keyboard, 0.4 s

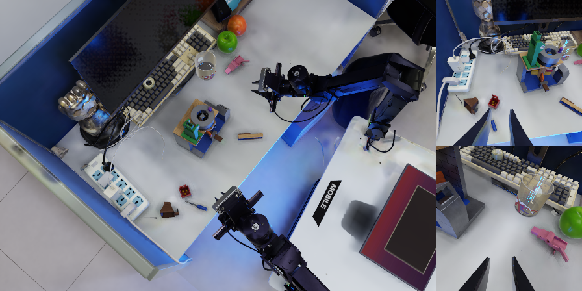R 129 1228 555, -86 46 23, 16 -18 97, 22. L 6 1041 145, -61 45 65, 73 -1 69, 19. Camera 1332, 0 96 27, 100 0 0

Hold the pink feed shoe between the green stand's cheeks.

R> d10 f12 w54 q2 l7
